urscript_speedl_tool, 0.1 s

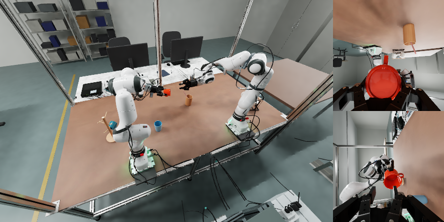R 143 747 1108, -97 16 -17, 16 99 2, 46. L 2 796 1068, 96 27 -3, 5 -6 100, 72. Camera 1093, 0 71 71, 100 0 0

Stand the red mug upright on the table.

speedl(in_tool([0.000, 0.003, -0.005, 0.00, 0.00, 0.00]), a=5) # right
rq_move(126) # right
speedl(in_tool([-0.011, 0.018, 0.052, -0.13, 0.00, -0.11]), a=5) # left
rq_move(163) # left
